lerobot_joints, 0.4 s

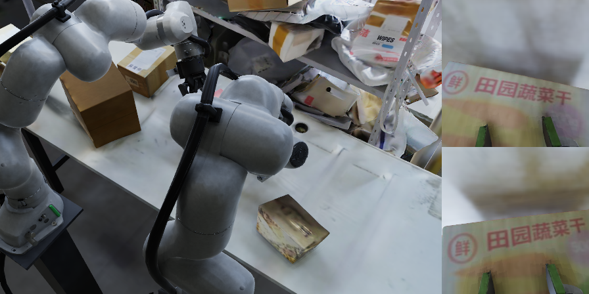R joints -2 12 12 -141 97 140 29, 501 -100 105, 30 73 -61, -95 31 -10, 51. L joints -28 37 22 -95 -49 99 -63, 554 60 113, -40 -54 -74, 91 -29 -29, 51. Camera -303 -552 1260, 51 32 -79, 54 -84 0
{"right_j1.pos": -1.6, "right_j2.pos": 11.5, "right_j3.pos": 11.9, "right_j4.pos": -140.9, "right_j5.pos": 96.9, "right_j6.pos": 140.3, "right_j7.pos": 29.3, "right_grip.pos": 59, "left_j1.pos": -28.0, "left_j2.pos": 37.3, "left_j3.pos": 22.2, "left_j4.pos": -94.9, "left_j5.pos": -49.1, "left_j6.pos": 98.5, "left_j7.pos": -62.7, "left_grip.pos": 58}

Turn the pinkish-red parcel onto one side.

{"right_j1.pos": -4.8, "right_j2.pos": 7.8, "right_j3.pos": 9.5, "right_j4.pos": -143.3, "right_j5.pos": 100.9, "right_j6.pos": 134.4, "right_j7.pos": 12.0, "right_grip.pos": 58, "left_j1.pos": -30.7, "left_j2.pos": 28.1, "left_j3.pos": 18.8, "left_j4.pos": -107.6, "left_j5.pos": -60.3, "left_j6.pos": 112.0, "left_j7.pos": -52.6, "left_grip.pos": 59}
